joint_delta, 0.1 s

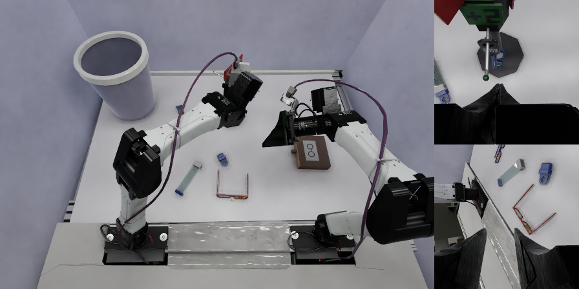R joints 8 79 60 -38 -60 7, 253 -118 211, 15 89 -43, 42 -45 -79, 35. L joints -47 114 101 -29 -34 -24, 417 -21 210, 84 -8 -54, -11 -99 -3, 0. Camera -112 42 851, 49 0 -87, -1 -100 0

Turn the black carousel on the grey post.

R500500500500500500501 L513511506532522520500
